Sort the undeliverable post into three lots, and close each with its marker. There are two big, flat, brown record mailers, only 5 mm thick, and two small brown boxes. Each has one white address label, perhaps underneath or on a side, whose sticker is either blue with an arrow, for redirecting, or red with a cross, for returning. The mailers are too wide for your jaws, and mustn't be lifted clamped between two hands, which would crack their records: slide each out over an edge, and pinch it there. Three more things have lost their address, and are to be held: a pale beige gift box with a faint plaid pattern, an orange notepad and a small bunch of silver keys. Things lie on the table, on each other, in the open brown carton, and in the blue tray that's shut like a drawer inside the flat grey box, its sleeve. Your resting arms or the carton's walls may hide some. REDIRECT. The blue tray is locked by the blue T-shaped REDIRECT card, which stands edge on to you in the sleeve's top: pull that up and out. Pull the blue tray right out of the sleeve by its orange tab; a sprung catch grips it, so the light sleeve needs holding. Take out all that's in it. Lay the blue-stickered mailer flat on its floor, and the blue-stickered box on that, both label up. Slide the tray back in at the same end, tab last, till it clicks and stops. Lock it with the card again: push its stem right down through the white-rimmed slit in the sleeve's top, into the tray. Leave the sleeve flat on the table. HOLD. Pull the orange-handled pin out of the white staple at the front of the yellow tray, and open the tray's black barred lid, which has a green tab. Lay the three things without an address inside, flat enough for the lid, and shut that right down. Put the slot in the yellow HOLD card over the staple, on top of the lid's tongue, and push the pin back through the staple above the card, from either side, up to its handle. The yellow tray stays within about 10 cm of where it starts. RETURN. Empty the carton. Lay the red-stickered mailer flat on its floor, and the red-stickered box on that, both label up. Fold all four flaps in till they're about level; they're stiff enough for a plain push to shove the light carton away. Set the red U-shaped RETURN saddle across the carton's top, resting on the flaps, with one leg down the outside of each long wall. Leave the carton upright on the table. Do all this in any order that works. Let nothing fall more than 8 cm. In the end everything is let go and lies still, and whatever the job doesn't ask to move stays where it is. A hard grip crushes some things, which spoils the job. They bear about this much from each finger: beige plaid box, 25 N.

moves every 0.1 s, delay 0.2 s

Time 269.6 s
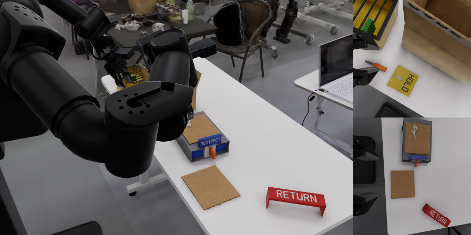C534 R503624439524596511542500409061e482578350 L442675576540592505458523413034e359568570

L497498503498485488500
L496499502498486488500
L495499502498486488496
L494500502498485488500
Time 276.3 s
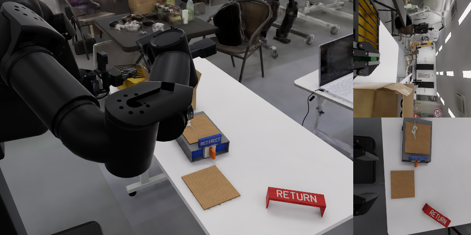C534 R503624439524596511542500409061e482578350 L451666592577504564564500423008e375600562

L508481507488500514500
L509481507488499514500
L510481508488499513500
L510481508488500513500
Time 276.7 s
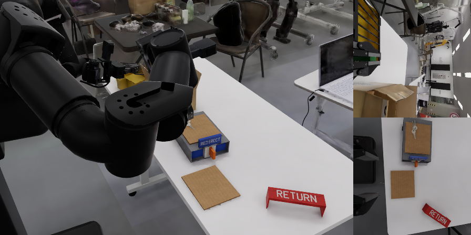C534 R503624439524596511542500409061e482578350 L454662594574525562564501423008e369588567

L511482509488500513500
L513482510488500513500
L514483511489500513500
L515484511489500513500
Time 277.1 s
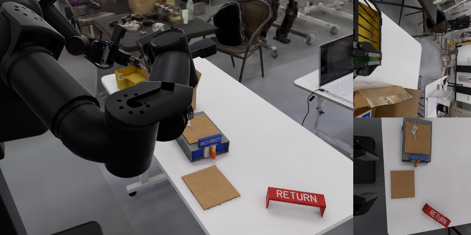C534 R503624439524596511542500409061e482578350 L458656598564554554564500423008e360573570

L516486512489500513500
L517487513489500513500
L518489514489500513500
L518490514489500513500
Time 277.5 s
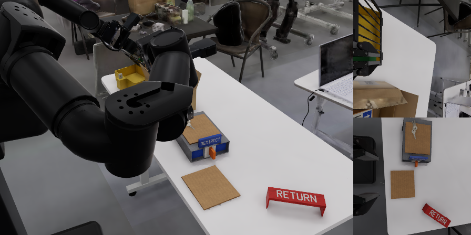C534 R503624439524596511542500409061e482578350 L462652602550575543565500424008e363569571

L518493514489501513500
L518494514489501513500
L513496509494500508500
L511498508496500507500
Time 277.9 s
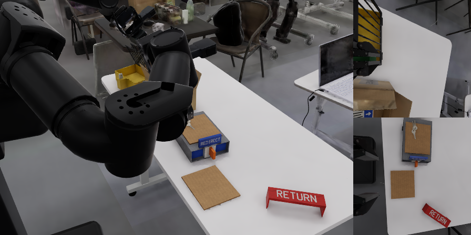C534 R503624439524596511542500409061e482578350 L468650607534590528564499423008e376567572

L510500507493500508500
L511499508493500508500
L508500505497500505500
L506501504497500505500
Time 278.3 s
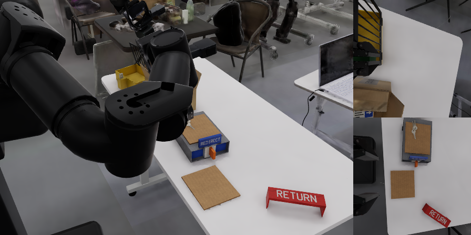C534 R503624439524596511542500409061e482578350 L471650610524595520565499424008e391565571

L505502503496500506500
L506502504496500506500
L506502504495501506500
L505502503496500505500
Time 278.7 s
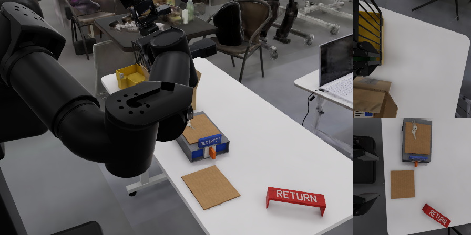C534 R503624439524596511542500409061e482578350 L474650612518597514565500424008e404565567

L503502502499500504500
L501504501
L500503500501500501518e502500499
L500503499501500500519e498499502
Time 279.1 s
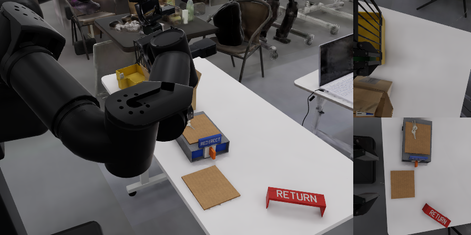C534 R503624439524596511542500409061e482578350 L475650613513599511565500424008e416566561

L498502499500501501514
L498501500500501501505
hold
L499502498
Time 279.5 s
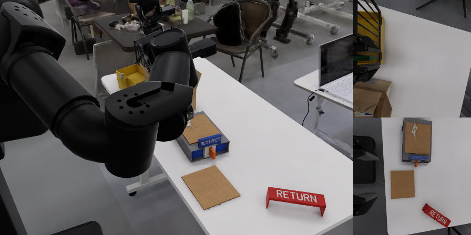C534 R503624439524596511542500409061e482578350 L475650613514598511565500424025e416566561

L499501499
hold
hold
hold
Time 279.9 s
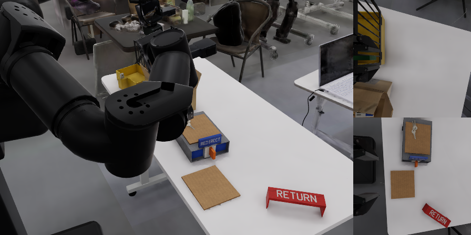C534 R503624439524596511542500409061e482578350 L475651612513598511564500423026e416565561

hold
R506514500500499501505 L498489498
R513527501500499501505 L496477496
R515535499 L498470495
R507522500 L500481496
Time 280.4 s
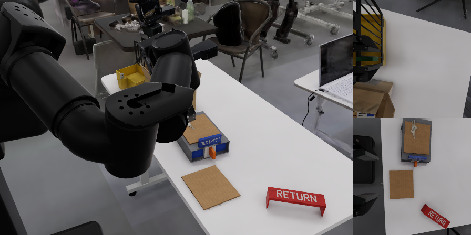C534 R506627439524596512543501410063e482578350 L474648612512599512564501423026e414564562

R508522499499500501511e503497503 L497490487501502497500
R512528501500500500511e504498504 L491493477502503495500
R516533498499500500508 L489491472502504493500
R511524499 L493492479502504495500
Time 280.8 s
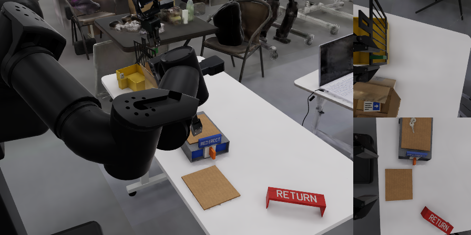C534 R511639439524596512543501410074e482580352 L472641607515598514563501422026e402560568

R510525500499500501511 L493494476502504495500
R513530501500500500511 L490494471503504493500
R513535499500500501507 L486495466503505493500
R508524499 L491496477502504495500
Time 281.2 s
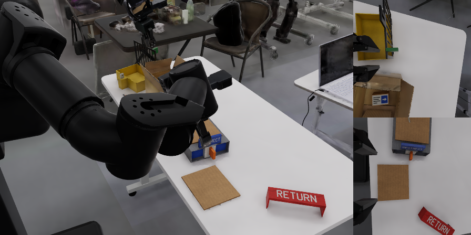C534 R517650439524596512543500410085e483582354 L468639598524596517559500419026e384560572

R509524499499500501506 L493495478502504495500
R513529501499499500506 L491494474503504494500
R514535499499500501505 L487494468503505494500
R509526500 L490496477502503495500
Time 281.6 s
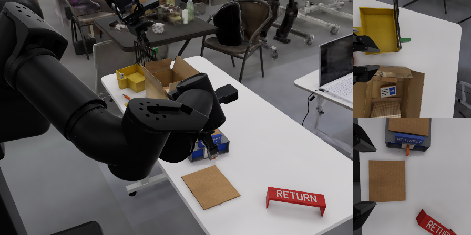C534 R522661439524596512544500410091e484586357 L464637588532593520554499416026e371562572

R509525499 L490496476503503495500
R512528500 L487496471504504494500
R512530499 L486497466503505494500
R508523499 L489498475502503496500
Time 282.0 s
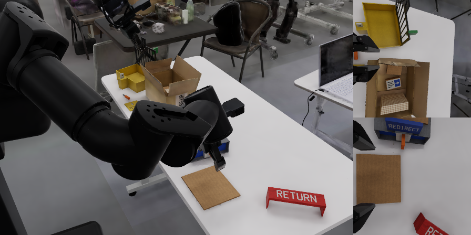C534 R527672439523597512544500410093e485590361 L460635577541588522549499413026e361563571

R502512500 L491499480501503497500
R500504500 L492499483502503497500
L492499484502502497500
L493500486
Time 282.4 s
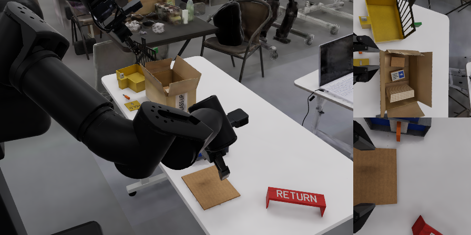C534 R529677439523597511543500410093e485592364 L457634569547585523545500411026e353565569

L494500489500501499500
L495500492501502498500
L496500493
L496501492500501499500
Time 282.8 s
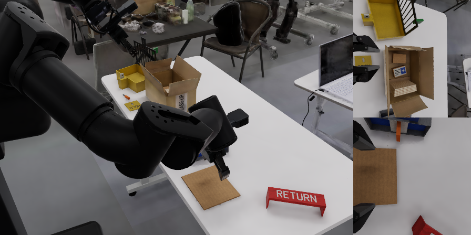C534 R529677439523597511543500410093e485592364 L455633565550583524543500410026e350565567

L496500492
L496500493500501499500
L498501496
L498501498
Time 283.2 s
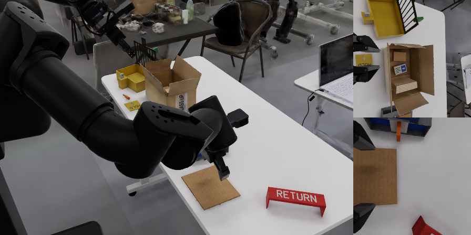C534 R529677439523597511543500410093e485592364 L454633562552582524542500409026e348566567

L499501499
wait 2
R511508505
R522516511
R518512509
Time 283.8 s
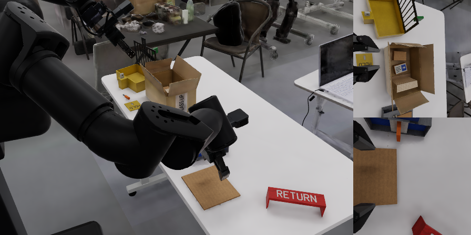C534 R530679440523597511544500410093e486592366 L453633561552582524541500409026e347566566

R519511509500500499500
R525516511
R519511509
R514512506
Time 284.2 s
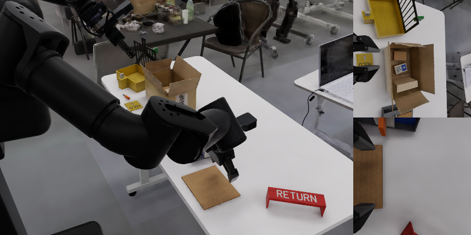C534 R539685444523597512544500410093e488594375 L453633561552582524541500409026e347566566

R513518505
R507520504
R503517501
R501512499
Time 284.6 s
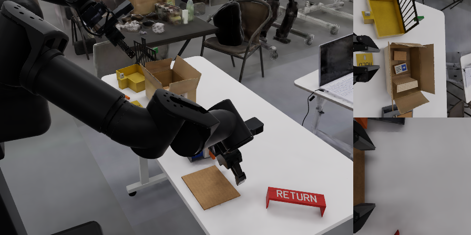C534 R544691447523597512544500410093e489596383 L453633561552582524541500409026e347566566

R499510499
R497506498
R494502497
R487501491500504501500
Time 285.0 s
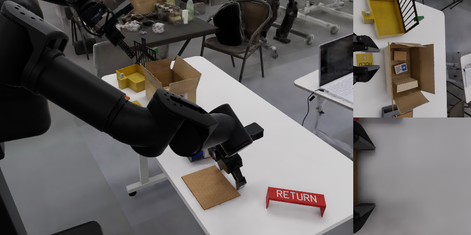C534 R544695447523597512544500410093e488598384 L453633561552582524541500409026e347566566

R483501486500508501500
R479501486500506500500
R477501488e487509475
R475501490e487508477
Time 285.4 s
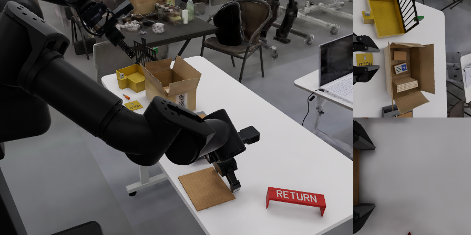C534 R538695442524597510537500407093e486599378 L453633561552582524541500409026e347566566

R475501491
R475501491
R476501490
R485501493
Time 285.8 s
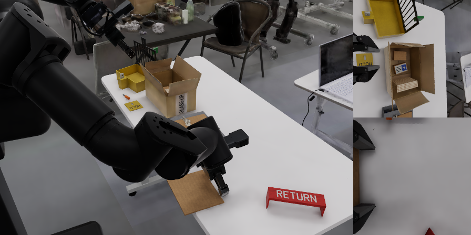C534 R529695439524596510537500407093e482601370 L453633561552582524541500409026e347566566

R494501497
R500498500
R502496500
R498483499
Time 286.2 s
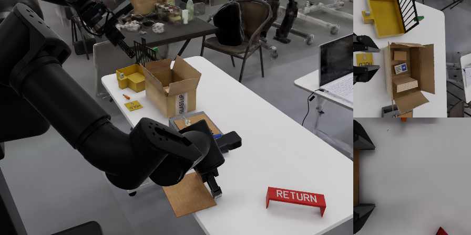C534 R525695437524597510537500407094e481601366 L453633561552582524541500409026e347566566

R495470497
R484467494
R474469490
R467472488
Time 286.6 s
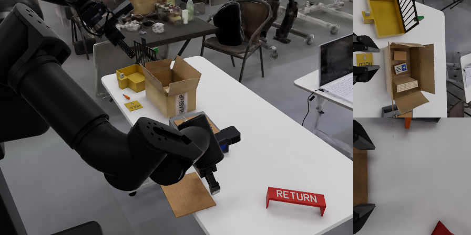C534 R522686436524597509537500407094e480598361 L453633561552582524541500409026e347566566

R467473487
R480483493e490495484
R493494498e495501494
hold
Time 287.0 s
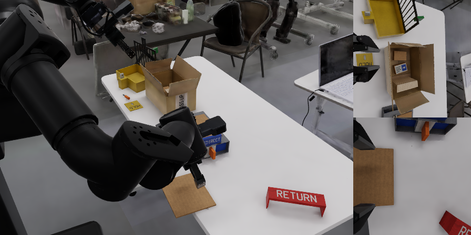C534 R511677432524597510537500407094e476593352 L453633561552582524541500409026e347566566

hold
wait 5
Le498508499
Le496518497
L503497502e497528495
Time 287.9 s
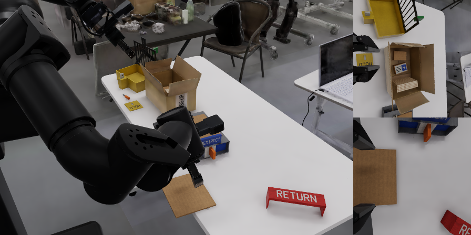C534 R511677432524597510537500407094e476593351 L452634561551583523541500409026e347567566

L503496502e498537493
L502499500e499545490
L504498498e503551489
L507498496e507553487
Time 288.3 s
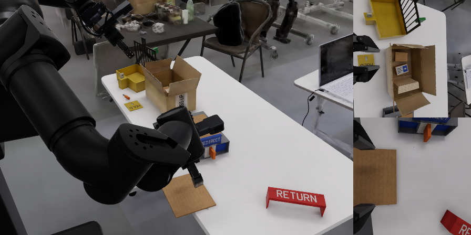C534 R511677432524597510537500407094e476593351 L452633562551583524542500409026e345574565

L509497494
L509497494
L505499496
L503501496
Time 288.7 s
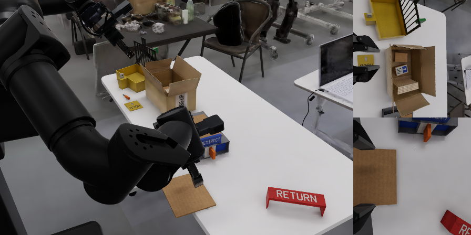C534 R511677432524597510537500407094e476593351 L452633562552582524543500410026e345586561

L503501496
L503501496
L502501497
hold
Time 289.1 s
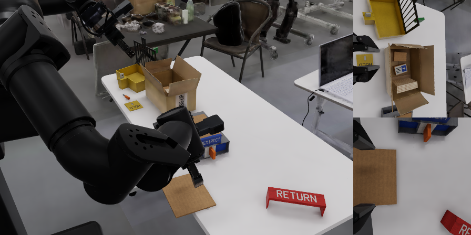C534 R511677432524597510537500407094e476593351 L453633562552582524542500409026e346587561

hold
hold
hold
R504499501501496500495 L508504488501500499500
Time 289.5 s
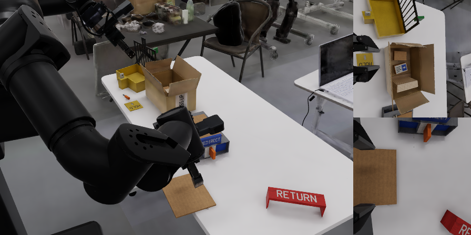C534 R511677432524597510537500407094e476593351 L453633561552582524542500409026e347587562

R507498501501490500495 L516508477
R511498500501488499500 L519511468501502498500
R509498500501493499500 L513506480
R507499499501493499495 L513506478
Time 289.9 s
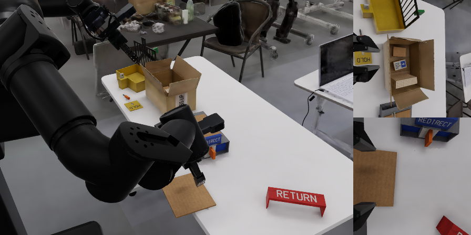C534 R512676433523596513546501411089e476593351 L457635556553581525542500409026e350587563

R507499500501489500495 L518507475501500498500
R509498499500488500500 L523510468500501497500
R507498499500493499500 L515506478
R506499501501493499494 L515505479500501498500
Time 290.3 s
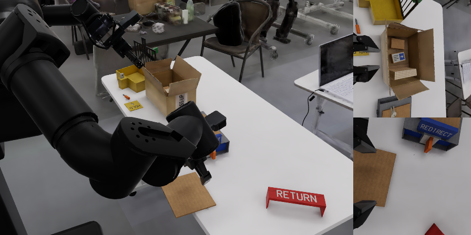C534 R515676433521596518560502420084e478591352 L464639545555579526542501409026e358596562

R506499501501489500494 L518507476
R510498500501488500495 L521511466499501498500
R507498501501493500500 L515506479
R507498501501492499489 L514507479500501498500
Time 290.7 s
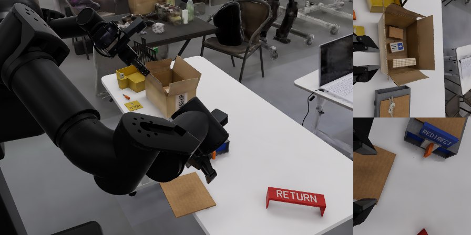C534 R518675433519595523571503429079e479589353 L471642536557577527541501409026e366607556

R508499502501489500489 L518508477
R512497501501488500492 L520511467500501498500e524519484
R508498500501493499500 L513506479e515509492
R507498500501493499488 L512507479500501499505
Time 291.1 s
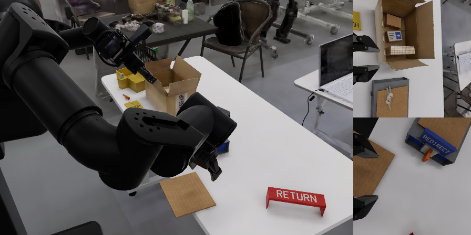C534 R521674434516595527580504440068e481588354 L478646527559575528541501409026e374615550

R506499501501489500489 L518508476501501498505
R509497501501488500492 L521511468
R506498500500493500500 L513507479
R506499500500492500491 L513507480500501499500
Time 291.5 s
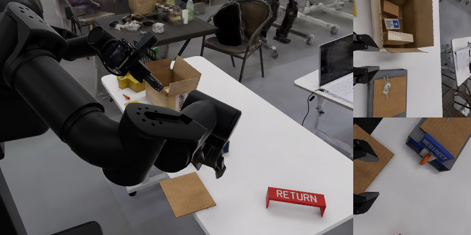C534 R524673435513594531588504452057e482586355 L484649518561574528540501408030e381620545

R507499501501489500491 L517508477501500498500
R509498501501488499494 L520511468500501498500
R506499500501492500500 L513507479
R506499499501492500493 L513507479500501499500
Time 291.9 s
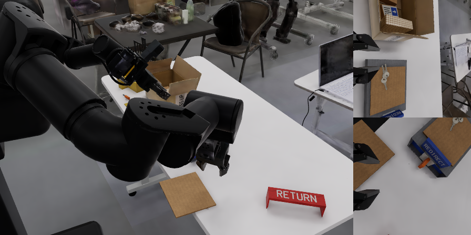C534 R526673436509594533593504464049e484585356 L490652511563572528540501408030e387624539

R508499499501490499493 L517508476501500498500e513511474
R509498500501488499495 L520511468500501498500e516512469
R506499499500493500500 L511509478
R507499499500493500493 L511508479500500499500
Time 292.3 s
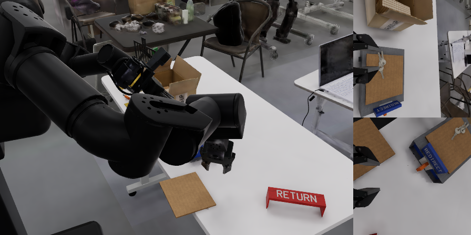C534 R529672436504593537598503480042e485583357 L498655500565570529539501408030e393628529

R508499501501489500493 L517509476
R511498500501488500495 L520511468500501498500
R507499499500493500500 L513507480
R507499499500493499500e500503502 L512507479500501499500
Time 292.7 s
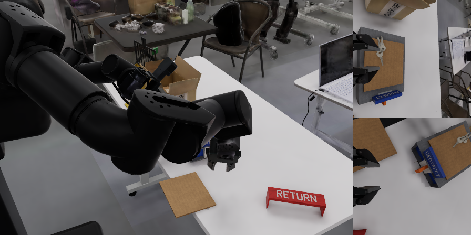C534 R532671437499592538600503494035e486582358 L504659491567568530540501408030e398630521

R507499500501489500500e501504503 L517509476500501498500
R508499501502488500500 L520510469500501498500
R506500499501493500500 L513507480
R505500499500494500500 L511505482500501499500
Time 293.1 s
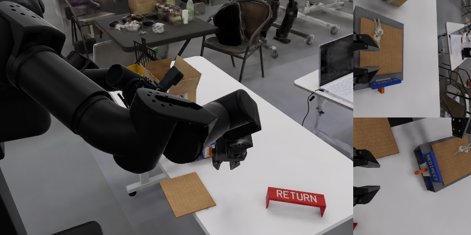C534 R535670438495592539600502509035e486583359 L510662482569567529539501408030e404630514

R505499500500493500500 L512506484e515495493
R505499500500493500500 L512506482501500499500e516494493
R504500498500494500500 L511504486
R504500498500496500500 L508504488
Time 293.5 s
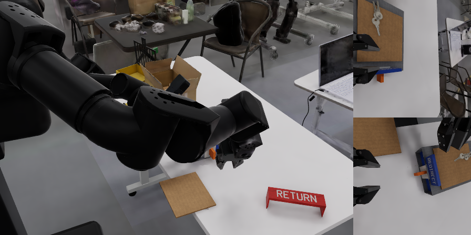C534 R537670438491592539598502519035e487583361 L515664475570566530539500408030e409629509

R503500498500497500500 L506503490500501499500
R502500499500497500500 L505502492e508495501
L503502495e509495504
R504500499501495500500 L502500499
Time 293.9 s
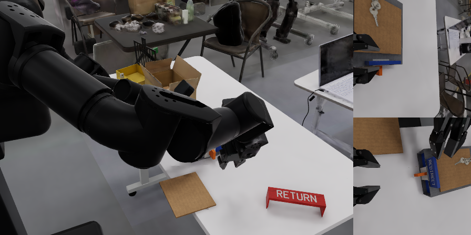C534 R538670438489591539597501524035e488583362 L517666471570565529538500408030e412628507

R506499500501491500500 L500501502
R508499499500490500500 L500501502
R507499500500491500500
R505500499500496500500 Le504497506
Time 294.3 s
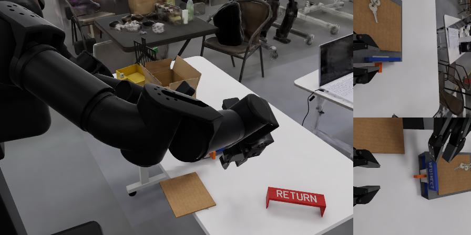C534 R539669438485591539594501535035e489583364 L518666470571564529538501407030e414626508

R502501498 Le504497506
R500501498
R500500498
R500500498
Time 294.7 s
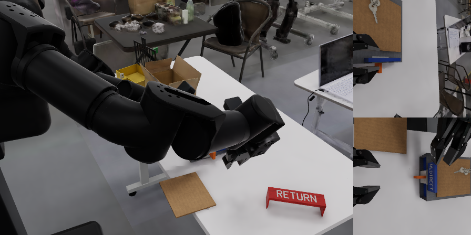C534 R540669439484591539592500538035e490584366 L518666470571564529538501407030e415626509

hold
hold
hold
hold
hold
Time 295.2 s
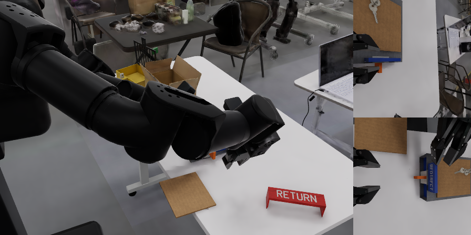C534 R540669438483591539592500539035e490584366 L518666470571564529538501407030e415626509

L509507503
L515512505
L516510505
L513507503
L511506503
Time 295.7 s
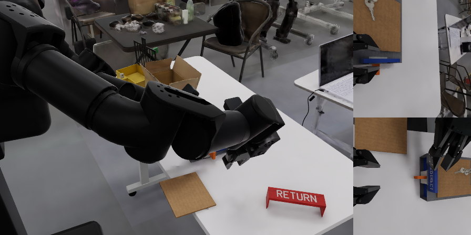C534 R540669438483591539592500538035e490584366 L521669472570565529538501407030e417625508

L509505502e511492502
L508504502e512491503
L508502502
L505503502
